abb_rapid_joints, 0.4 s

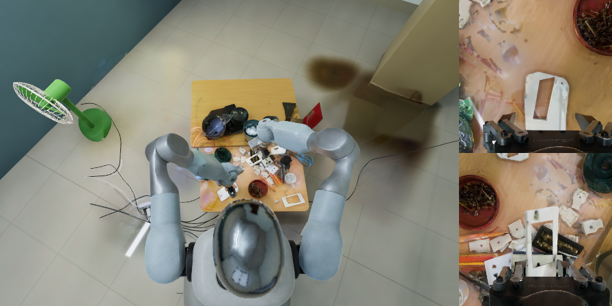R joints 37 68 -104 75 28 -13 -48, 527 -149 107, 1 -2 -100, 88 48 0, 44. L joints -33 -83 114 -92 -123 30 -21, 360 38 16, 0 0 -100, -84 -55 0, 90. Camera 4 32 1358, 40 -1 -92, -2 -100 0
T_ROB_R: MoveAbsJ [37.2,68.1,-104.3,75.2,28.0,-12.9,-48.1], vmax, fine, tool0;
T_ROB_R: g_MoveTo 44.5;
T_ROB_L: MoveAbsJ [-33.5,-83.3,113.7,-92.2,-123.1,30.3,-21.1], vmax, fine, tool0;
T_ROB_L: g_MoveTo 89.6;

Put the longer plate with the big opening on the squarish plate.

T_ROB_R: MoveAbsJ [37.3,68.5,-103.8,77.0,28.5,-14.1,-47.6], vmax, fine, tool0;
T_ROB_R: g_MoveTo 33.4;
T_ROB_L: MoveAbsJ [-33.1,-83.5,113.8,-91.8,-122.6,30.3,-20.8], vmax, fine, tool0;
T_ROB_L: g_MoveTo 89.2;
